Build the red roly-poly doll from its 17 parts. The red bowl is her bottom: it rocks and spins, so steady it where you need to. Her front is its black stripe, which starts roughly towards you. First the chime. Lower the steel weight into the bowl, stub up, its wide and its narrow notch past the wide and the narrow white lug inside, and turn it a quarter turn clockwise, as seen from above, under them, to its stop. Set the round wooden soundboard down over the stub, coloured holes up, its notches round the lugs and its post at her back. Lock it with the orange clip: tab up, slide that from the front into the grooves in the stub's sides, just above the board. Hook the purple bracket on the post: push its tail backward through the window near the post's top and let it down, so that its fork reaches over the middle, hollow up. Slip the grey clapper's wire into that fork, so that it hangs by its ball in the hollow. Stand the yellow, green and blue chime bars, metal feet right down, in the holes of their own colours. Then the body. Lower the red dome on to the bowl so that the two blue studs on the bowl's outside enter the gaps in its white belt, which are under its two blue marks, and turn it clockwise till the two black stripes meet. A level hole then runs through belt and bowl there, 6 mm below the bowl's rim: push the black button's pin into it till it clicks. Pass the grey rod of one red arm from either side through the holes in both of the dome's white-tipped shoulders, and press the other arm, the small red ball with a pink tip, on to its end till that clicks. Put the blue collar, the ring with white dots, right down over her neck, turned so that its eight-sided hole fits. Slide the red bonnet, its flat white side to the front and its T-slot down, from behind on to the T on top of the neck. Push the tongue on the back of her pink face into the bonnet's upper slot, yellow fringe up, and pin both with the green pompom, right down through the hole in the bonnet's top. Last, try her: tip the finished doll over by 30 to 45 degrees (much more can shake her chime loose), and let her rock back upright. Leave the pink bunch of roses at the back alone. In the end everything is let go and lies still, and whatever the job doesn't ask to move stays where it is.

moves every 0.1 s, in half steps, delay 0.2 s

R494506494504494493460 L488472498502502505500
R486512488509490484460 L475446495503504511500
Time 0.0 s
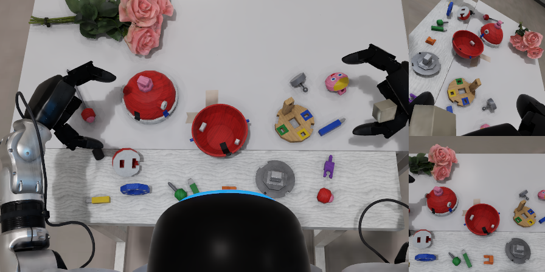C569 R547670332417554510485459590096e566664265 L449672331582557500518474595095e430658263

R482516483510486478460 L468424496506506515500
R478518481511484476465 L468418496506506515500
R478516483511482476476 L468416496506508515500
R478516483511484476487 L467416493507508513500
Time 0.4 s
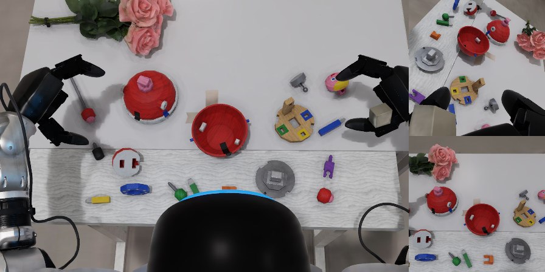C569 R545672331420560509477457587056e566665264 L444664330577564498523475594095e426654263

R478518481511484476495 L467416493507506513500
R477518480511484476500 L464416494507506513500
R478518481511484476500 L464418494507506513500
R477518480511484476500 L463420493507506513500
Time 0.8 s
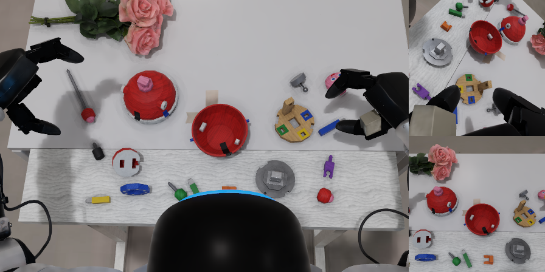C569 R542675328428569506464456582040e566665263 L439650329570571496530475592095e422647265

R476520477513482477500 L463420493506506515500
R476520477513482477500 L463420493506506515500
R472524473513480473500 L475450495502504508500
R465530469515478469500 L489482496
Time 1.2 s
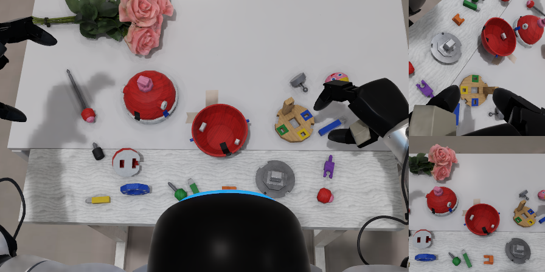C569 R538678324437578505451456575040e566665261 L433636328562578497537475589095e420638268

R459534466516476468500 L497500498
R458536465516476468500
R471524474512484479500
R473522478511486481500 L498496499
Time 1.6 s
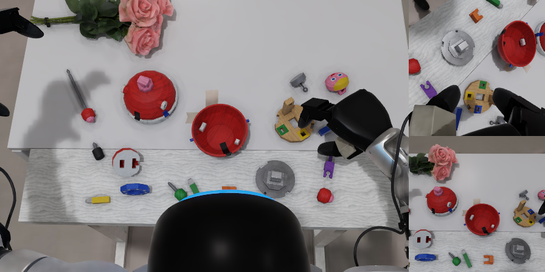C569 R533683319451587505435460564040e566666259 L431632328560580496539476589095e420635270

R475522479511486481500
R473524478509486480500
R480516482505490487500
R483514486506492490500
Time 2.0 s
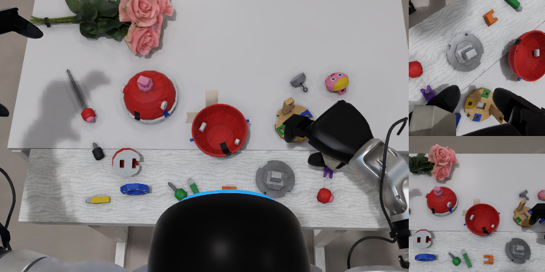C569 R528687316462592507425465555039e565667257 L431632328560580496538476589095e420635270

R484514487505492491500
R484514487505492491500
R484514487503492490500
R484512487505492491500
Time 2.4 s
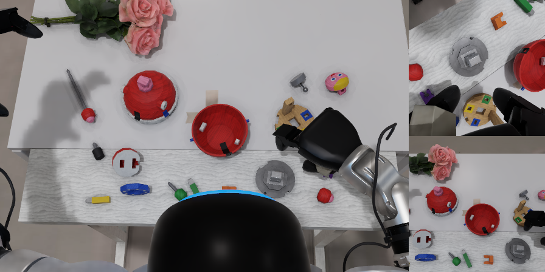C569 R526690314468594509420468551039e564668256 L431632328561579496538475589095e420635270

R486512488505492491500
R488512489504494493500
R489508491500496496500
R492504493
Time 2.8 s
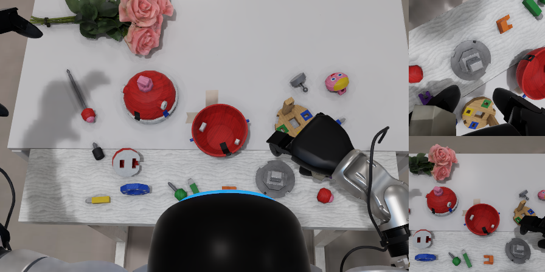C569 R525691312474596511416471546039e564668255 L431632328561579496538475589095e420634270

R494502494
R495502497
R495502497
R496502495
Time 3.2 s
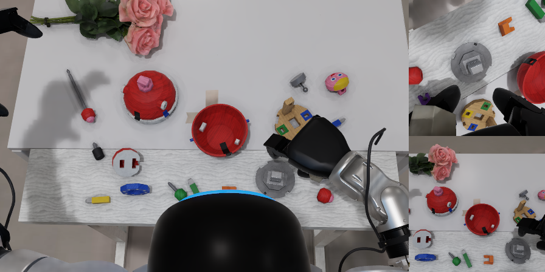C569 R524692312475596511415473545039e564668255 L431632328561579496538475589095e420634270

hold
hold
hold
hold
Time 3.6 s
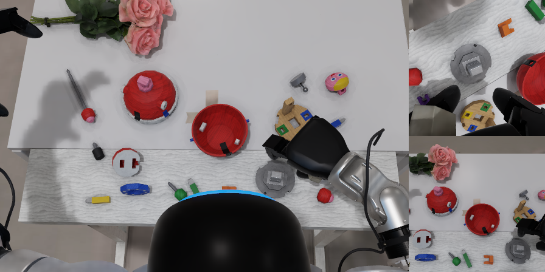C569 R523692311475596511415473545039e564668255 L431632328561579496538475589095e420634270

R494504494506492490500
R489508491512484479500
R484514487516478472500
R483516486517478470500
R483522486518478469500
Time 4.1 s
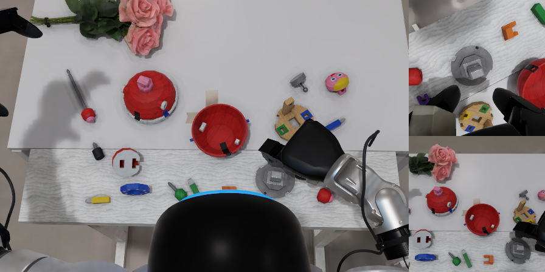C569 R522693310481597513411477540039e563668255 L431632328561579496538475589095e420634270

R484524489517478470500
R488520493512484479500
R492518498509488484500
R495518502507490488500
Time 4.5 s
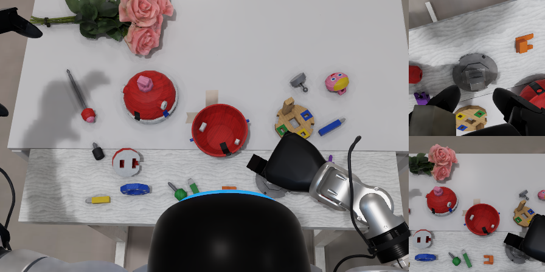C569 R520697308496598520404490527039e563669255 L431632328561579496538475589095e420634270

R496518503506490490500
R499520502503492490500
R499520502505494491500
R500518504505494491500
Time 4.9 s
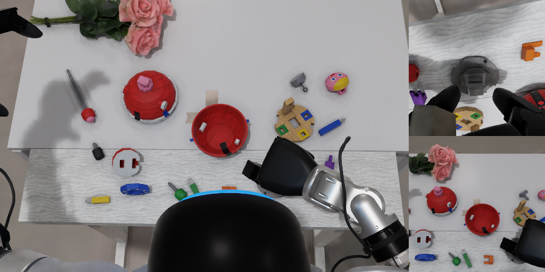C569 R519700308502597524402496521039e562669256 L431632328561579496538475589095e420634270

R500516504504496493500
R500510504
R501506503
hold
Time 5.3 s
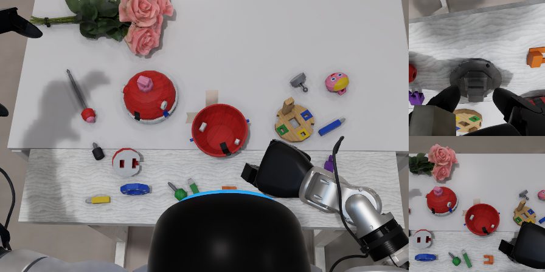C569 R519702308505596527402500518039e562669257 L431632328561579496538475589095e420634270

hold
hold
R499500502500498500462
R499500502500498500462
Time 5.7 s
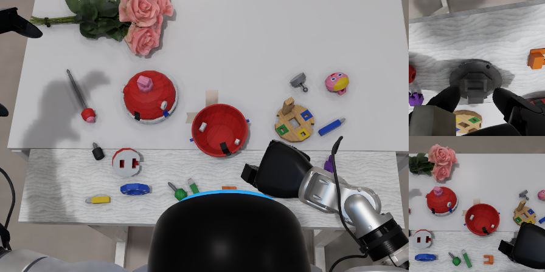C569 R519703308505596527402501518039e562670257 L431632328561579496538475589095e420634270

R500502500500500500474
R501502498500500500484
R500500500500500500484
R500500500500500500484
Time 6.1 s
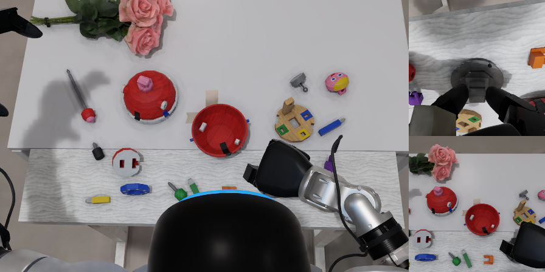C569 R519703309505596527401501517019e562669257 L431632328561579496538475589095e420634270

R498480499500494500490
R497458501500488500490
R477428517499476502490
R453406538502470505490
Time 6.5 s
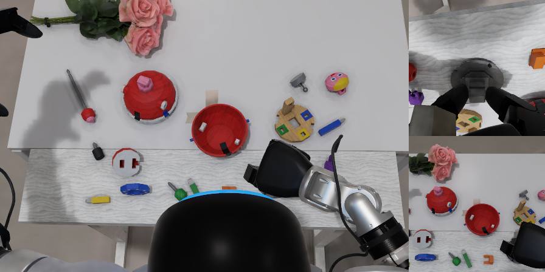C569 R519702308507596526401502515019e562669259 L431632328561579496538475589095e420634270

R440422546501470507490
R438454541497474505490
R440472542495478504490
R462482531496488503490
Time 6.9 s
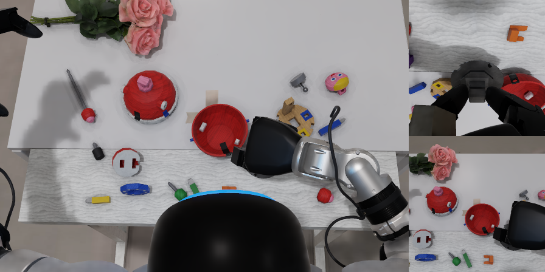C569 R512689315501596529400502499019e561666271 L431632328561579496538475589095e420634270

R462488531496488503490
R460490535499486502490
R452484542500484504490
R463490537501488503490
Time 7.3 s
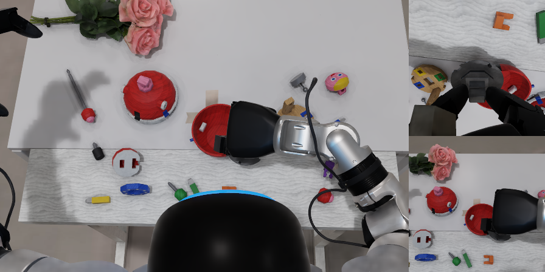C569 R505687321499596527401502489019e555663281 L431632328561579496538475589095e420634270

R472492530501492503490
R477496524503488504490
R479498521503486504490
R483500518503486504490
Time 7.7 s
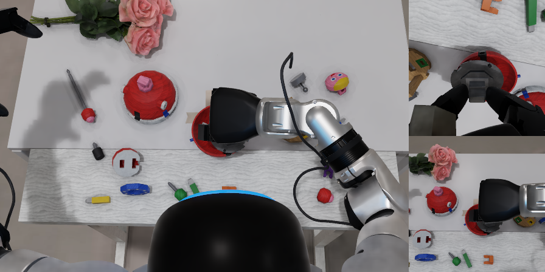C569 R499687326497597526402502483019e550660288 L431632328561579496538475589095e420634270

R486500517503488504490
R487498516503488504490
R487496516503488502490
R485494515503488504490
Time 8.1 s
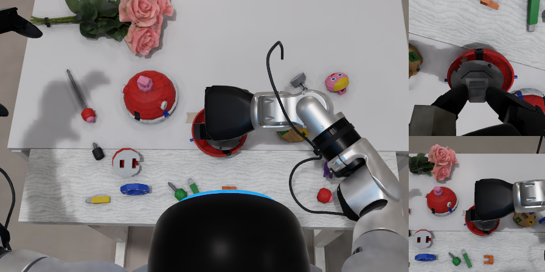C569 R497689328494597525403501474019e547657291 L431632328561579496538475589095e420634270

R488490514504492505490
R491488511504498505490
R492484510
R492482510504500505490
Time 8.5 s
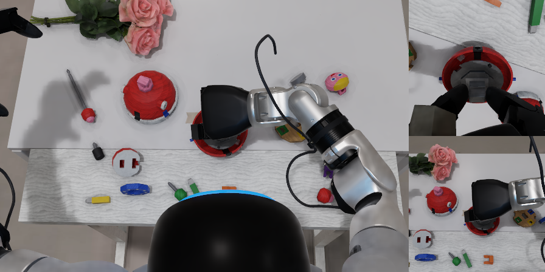C569 R495691329493597524405501468019e545655293 L431632328561579496538475589095e420634270

R491482509
R491482509
R493486508
R496488507
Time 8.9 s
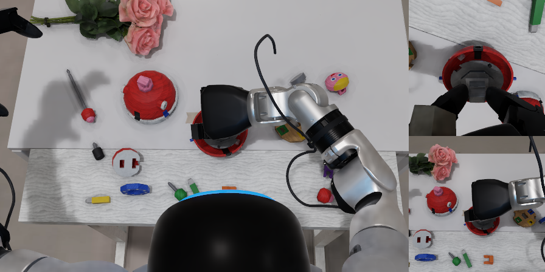C569 R495690329493597525405502468019e545655294 L431632328561579496538475589095e420634270

R498492503
R499496502
hold
hold
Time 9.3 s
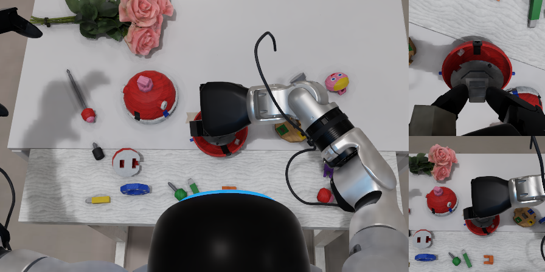C569 R495689330492596526405501468019e544655294 L431632328561579496538475589095e420634270

hold
R498500499501500503490
R498500499503500504490
R498506499
R501512498
R504520500
R504524500
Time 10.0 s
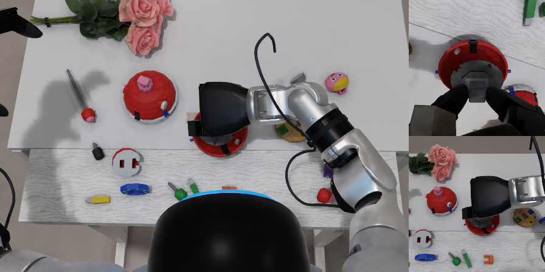C569 R494688330489596527405498468019e545655294 L431632328561579496538475589095e420634270

R504526500
R504526497
R504524497
R504524497
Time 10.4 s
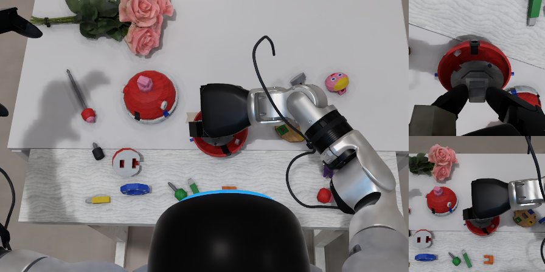C569 R494691330489596527405498468019e544655293 L431632328561579496538475589095e420634270

R504522497
R504520497
R504518497
R504516497
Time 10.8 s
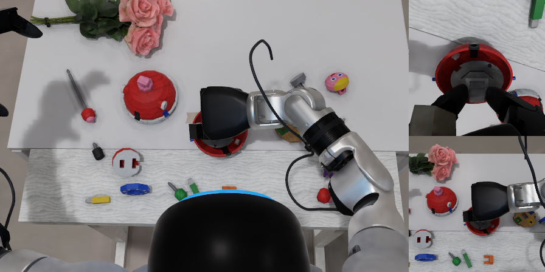C569 R494693330489595528405498468019e544656293 L431632328561579496538475589095e420634270

R504516497
R504516497
R504518497
R504520497
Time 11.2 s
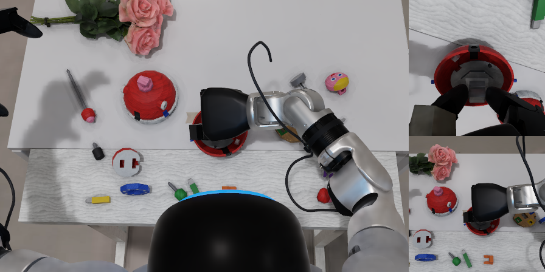C569 R494694330489595528405498468019e543656293 L431632328561579496538475589095e420634270

R505522496
R505522496
R505522496
R504520497
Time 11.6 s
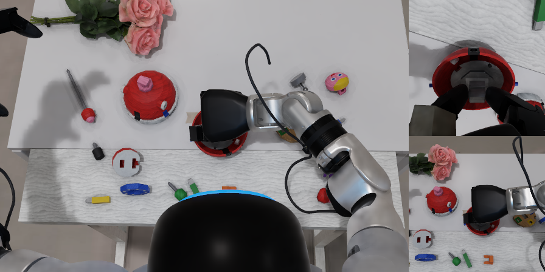C569 R494696330489595528405498468019e543656293 L431632328561579496538475589095e420634270

R505522496
R505522496
R505522496
R504520497
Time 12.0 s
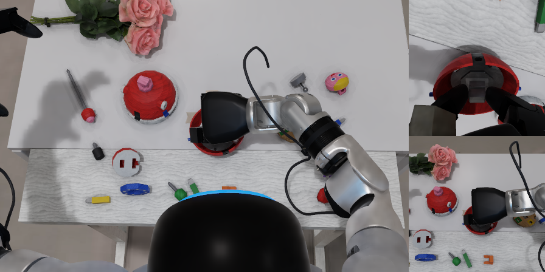C569 R494698330489595528405498468019e542657293 L431632328561579496538475589095e420634270

R505518496
R506516497
R500500500500500500490
hold
